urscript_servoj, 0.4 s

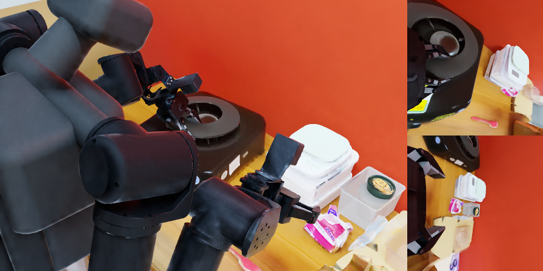R joints 22 -10 -10 -161 -24 82 -5, 358 -223 258, 81 13 -57, 16 -99 0, 107. L joints -2 34 -18 -121 -23 56 -60, 437 207 137, 41 -40 -82, -84 -51 -17, 52. Camera -236 -645 973, 50 60 -62, 77 -64 0
servoj([0.3911, -0.1802, -0.1766, -2.8169, -0.4147, 1.4321, -0.0799]) # right
rq_move(0) # right
servoj([-0.0344, 0.5860, -0.3078, -2.1063, -0.4006, 0.9773, -1.0392]) # left
rq_move(130) # left

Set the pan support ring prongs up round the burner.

servoj([0.4329, -0.1902, -0.2503, -2.7589, -0.6440, 1.3265, -0.1138]) # right
rq_move(118) # right
servoj([-0.0934, 0.6184, -0.3103, -2.2382, -0.4232, 1.1131, -1.1168]) # left
rq_move(228) # left
